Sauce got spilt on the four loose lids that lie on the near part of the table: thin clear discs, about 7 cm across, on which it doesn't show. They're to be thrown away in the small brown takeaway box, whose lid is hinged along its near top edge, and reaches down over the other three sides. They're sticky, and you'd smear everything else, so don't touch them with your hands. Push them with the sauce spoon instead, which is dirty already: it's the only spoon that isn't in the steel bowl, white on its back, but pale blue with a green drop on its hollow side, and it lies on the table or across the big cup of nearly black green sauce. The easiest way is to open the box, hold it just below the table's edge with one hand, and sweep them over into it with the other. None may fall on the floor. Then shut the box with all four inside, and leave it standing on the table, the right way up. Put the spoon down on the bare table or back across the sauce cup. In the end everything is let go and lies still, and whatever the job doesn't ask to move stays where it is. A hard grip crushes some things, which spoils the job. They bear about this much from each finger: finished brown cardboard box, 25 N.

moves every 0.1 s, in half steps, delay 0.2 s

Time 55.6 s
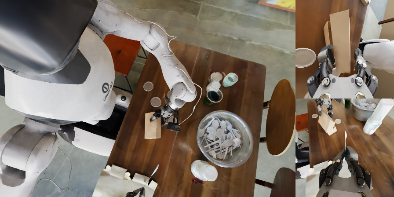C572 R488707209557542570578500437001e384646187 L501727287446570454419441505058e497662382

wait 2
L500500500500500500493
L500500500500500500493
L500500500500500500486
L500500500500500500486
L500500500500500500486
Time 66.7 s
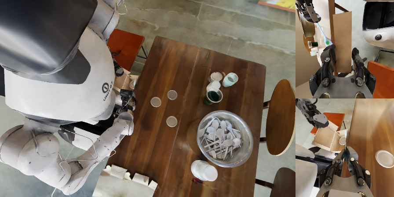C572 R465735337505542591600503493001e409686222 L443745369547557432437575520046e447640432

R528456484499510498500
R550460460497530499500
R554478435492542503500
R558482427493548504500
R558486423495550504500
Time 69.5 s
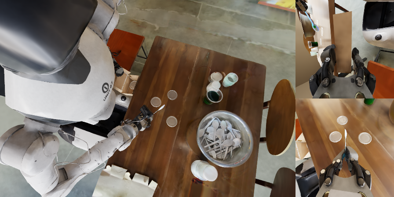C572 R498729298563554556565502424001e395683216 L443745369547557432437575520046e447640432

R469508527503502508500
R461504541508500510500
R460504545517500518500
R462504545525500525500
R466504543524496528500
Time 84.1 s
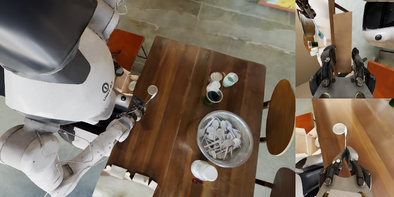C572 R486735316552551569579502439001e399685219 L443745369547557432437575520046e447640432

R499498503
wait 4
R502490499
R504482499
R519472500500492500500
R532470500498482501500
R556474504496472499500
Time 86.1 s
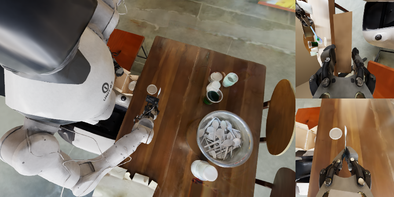C572 R503732318528554579593503465001e422684222 L443745369547557432437575520046e447640432

R501504497
R501510496
R493514498
R485514501
R463510509
R446504516
R417504528
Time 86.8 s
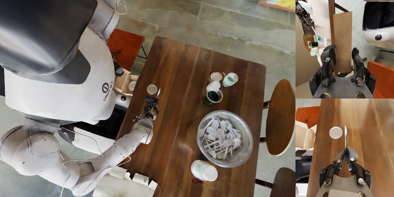C572 R499734319529554579593502464001e418684221 L443745369547557432437575520046e447640432

R402504534
R388504538
R386502539501494502500
R409502535501480502500
R436502530501470502500e502502506
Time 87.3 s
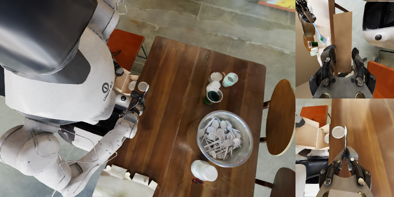C572 R477734327528554579594502466001e410685220 L443745369547557432437575520046e447640432

R460502524500468500500e520504510
R467504526500468500500
R480492522499474498500
R489480517499480498500
R501470508500490500500
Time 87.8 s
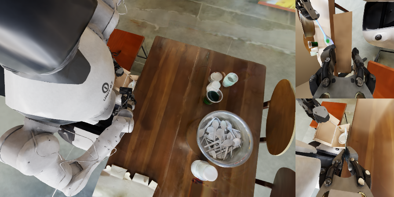C572 R464734335503554584600503495001e411686221 L443745369547557432437575520046e447640432

R510460503
R509474501
R506490500
hold
hold
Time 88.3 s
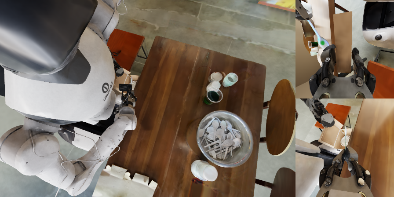C572 R465728336501554584600503497001e414685221 L443745369547557432437575520046e448640432

R505502484502502499500
R508502468502504499500
R511506446501508497500 L498496505501500504490
R511504433506512498500 L492492509502500506490
R510508437504510499500 L490492508502502506490
R510508437502510499500 L487480511503502509490
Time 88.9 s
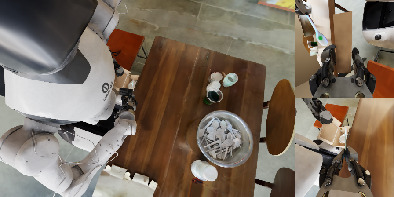C572 R467728326506551586600502492001e411683215 L443744369546558433436574520046e449638433

R511504433504512499500 L487466517505500513490e515454514
R511508433504512499500 L487464517502500512490e515452512
R512508435504512499500 L496452514503500509490
R512508430504512499500 L502440512503500509490
R511508433504512499500 L503440509501500510490
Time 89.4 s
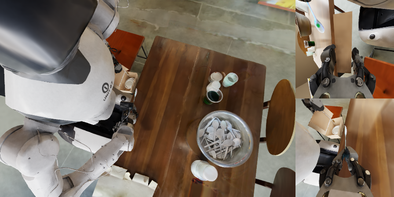C572 R470729310514547587599501483001e404676206 L440736373541564435430567522046e454630435

R513510432504512499500 L503440509501500510490
R513510428504512499500 L504436511504500511490
R512510430502512499500 L503440509503500509490
R510512431502512499500 L519444506503498509490
R511514428504512499500 L532446502503498509490
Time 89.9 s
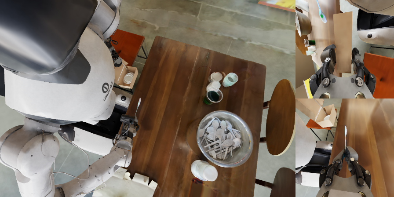C572 R473730294524543587596500473001e399670199 L442721376535569436424561524046e466616433

R509516446502508499500 L531462498
R505520471 L546482493501496502490
R502520487500504500500 L563490487499494504490
R502522489 L566490482499496503490
R498524494 L564494478501494502490
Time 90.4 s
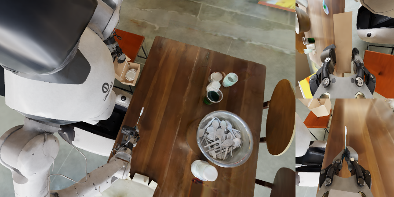C572 R476734283530541586595500468001e397667196 L452713375532572439419555522046e474604430

R497526499 L567496473501492504490
R498524501 L564494470499492503490
R498518501 L562496466499492503490e489474498
R500512500 L563500462499490504490e484478501
R500512500 L567498460499488503490
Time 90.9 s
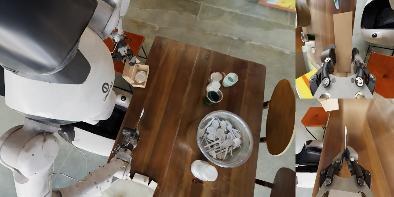C572 R475739282530541586594500467001e397669198 L467713370533575443415550517046e478597426

R499510498 L564498459499490503490
R499506498 L564500459499488504490
R499504498 L560498465499490503490
R499504498500500500530 L555504469498488507490
R499504498500500500530 L556514472500482513490
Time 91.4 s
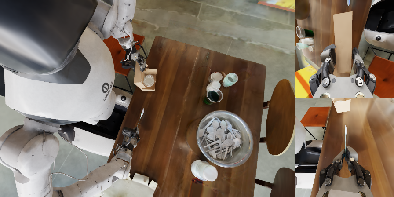C572 R475740282530540586594500467001e398669198 L482714361536577447412546507046e475595427

R497494492500500500521 L551512476498484518490
R495484487500500500505 L544510485497486522490
R491466474 L539506495499490528490
R488454466 L535502497498494530490
R489446462 L536500500498494530490
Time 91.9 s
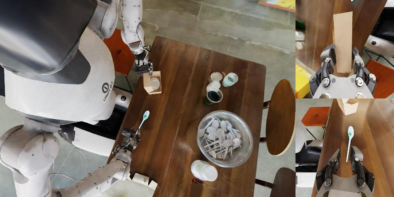C572 R475737280530541586594500467030e396666196 L491718357524584452403524494046e473597429

R493442460 L535502503496494531490
R497462473 L526502502498496518490
R502460476 L524504502498496513490
R507444470 L515506501498494524490
R511448469 L522504503496494520490
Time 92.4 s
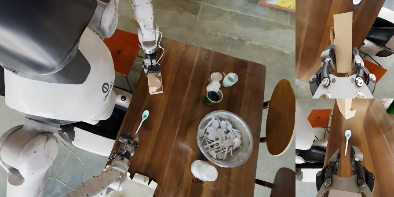C572 R473725272530541586594501467030e393657190 L496719358505586450401500489046e473600430

R511456475 L522504503498496518490
R507458478 L516508503498496518490
R510462480 L517506501496496514490
R507470483 L513504502498498511490
R504476488 L511502502499498509490
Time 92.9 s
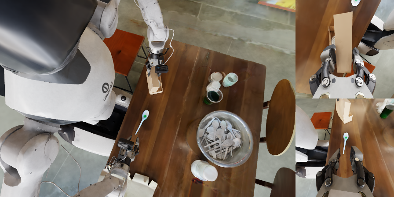C572 R475713266530541586594500467030e392649186 L499721358491585448403481486046e472607431

R502480489 L511504502498496511490
R503484490e506480492 L511506502498496513490
R504486492e506482492 L513506502498496513490
R504486492 L513506500498498511490
R502488493 L511506502498498511490
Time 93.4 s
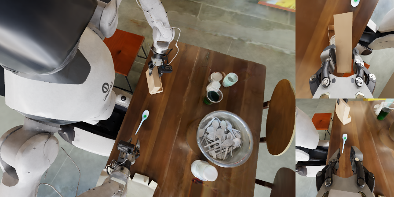C572 R476709263530541586594500467030e392645184 L501722359482582446406469484046e472614432

R501492496 L511506502498496511490
R500496500 L513506502498496511490
L511504501498498507490
L509500501
L506500500
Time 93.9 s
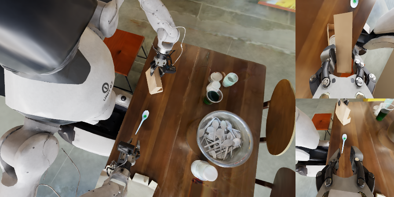C572 R476707263530541586594500467030e392644184 L502724359474579444410459483046e472621432

L504500501
hold
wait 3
L503500501500500500535
L503500501500500500535
L499500498500500500525
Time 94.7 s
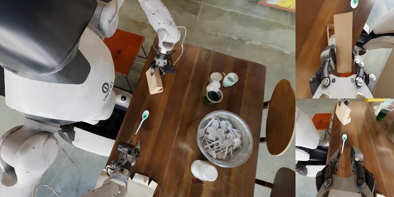C572 R476707262530541586594500467030e392644184 L503724359475579444410459483055e472622432

L497500499500500500507
L496500499
hold
hold
hold
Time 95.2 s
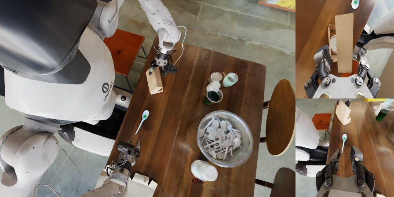C572 R476707262530541586594500467030e392644184 L503723359475579444410459483079e472621432

hold
L511498502506500492500
L524496502509502484500
L540496501517504469500
L558498501524504458500
L549502494528504457500
L544508491529504456500
L528516484528502459500
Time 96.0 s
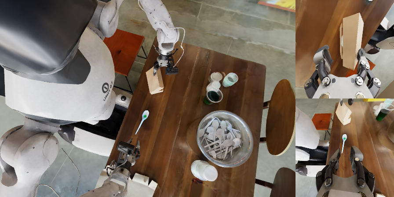C572 R476707262530541586594500467030e392644184 L515725362500592462403492479079e472620432

L523524481527500461500
L508528480519500475500
L502530482513498487500
L503522490507498496500
L502512493
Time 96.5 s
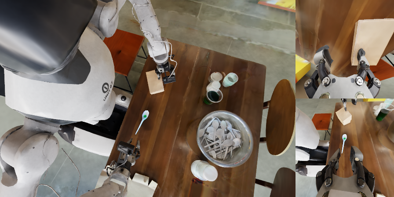C572 R476707262530541586594500467030e392644184 L521731360528595484405525482079e471629431

L504504501
hold
hold
hold
hold
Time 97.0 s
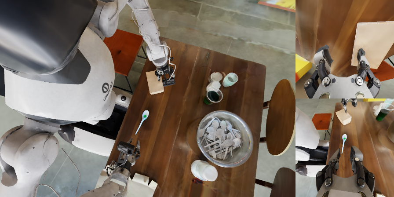C572 R476707262530541586594500467030e392644184 L521732359529595484405526482079e471634430

hold
L500508500
L500516500
L500512500
L500506500
L498506501
L498506501
L497498499
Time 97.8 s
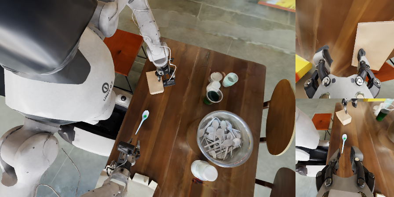C572 R476707262530541586594500467030e392644184 L521733359529595484405526482081e471633430

L497488499
L493464498
L491442499
L486426496
L479422494
L484438495
L490456497
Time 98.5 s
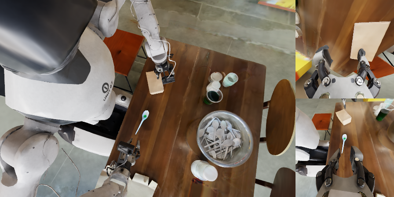C572 R476707262530541586594500467030e392644184 L517720358528595484405525481081e472624431

L496478499
L499492498
hold
hold
hold
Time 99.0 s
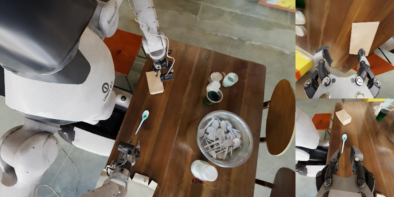C572 R476707262530541586594500467030e392644184 L516715358528595484405525482081e472616432

hold
hold
hold
hold
hold
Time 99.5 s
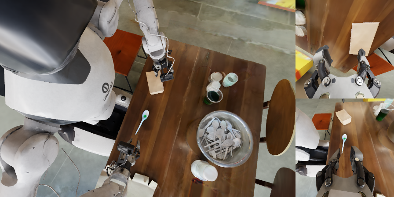C572 R476707262530541586594500467030e392644184 L516714358528595484405525482081e472616432

hold
hold
hold
hold
hold
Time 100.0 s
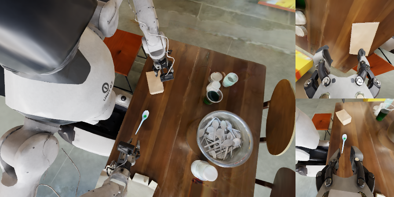C572 R476707262530541586594500467030e392644184 L516714358528595484405525482081e472616432

done
